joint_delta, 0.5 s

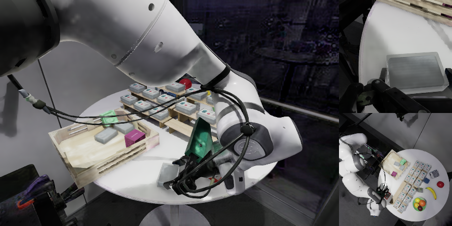R joints -39 50 7 -84 18 85 24, 475 -193 18, -38 70 -60, 88 48 1, 78. Camera 200 -490 453, 60 64 -49, 73 -69 -1

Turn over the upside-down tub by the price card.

R569280474226456789532461
